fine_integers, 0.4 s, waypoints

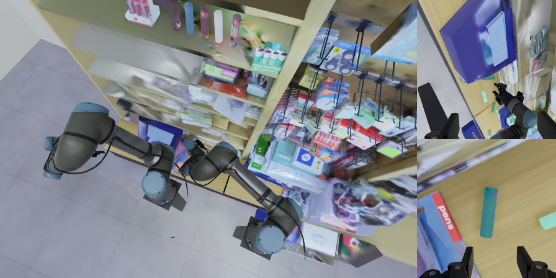R 383 299 139, 8 -6 -99, -35 -94 2, 54. L 100 740 586, 48 -42 -77, 81 -12 57, 88. Camera -68 -25 1875, 34 15 -93, 41 -91 0
38334,29857,13942,30483,-5553,1433,5392,10022,74031,58609,19500,14990,1730,8754

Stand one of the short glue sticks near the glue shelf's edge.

39947,30224,6826,30046,-7383,2624,5424,10038,74038,58609,19505,14985,1733,8760
